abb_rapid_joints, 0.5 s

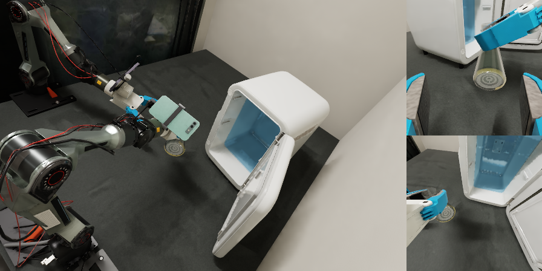R joints 11 79 -44 1 -4 139, 419 -149 168, 75 34 -56, 42 -91 0, 40. L joints 24 92 -43 1 -30 136, 360 -44 138, 64 -72 -25, -75 -66 -1, 118. Camera 13 -653 786, 52 50 -69, 83 -50 27
T_ROB_R: MoveAbsJ [10.7,79.0,-43.9,0.5,-3.7,138.7], vmax, fine, tool0;
T_ROB_R: g_MoveTo 39.5;
T_ROB_L: MoveAbsJ [23.7,91.7,-43.3,1.2,-30.0,136.1], vmax, fine, tool0;
T_ROB_L: g_MoveTo 118.3;

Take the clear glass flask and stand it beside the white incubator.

T_ROB_R: MoveAbsJ [13.3,83.8,-49.8,-0.5,-5.0,139.6], vmax, fine, tool0;
T_ROB_R: g_MoveTo 0.0;
T_ROB_L: g_MoveTo 118.0;
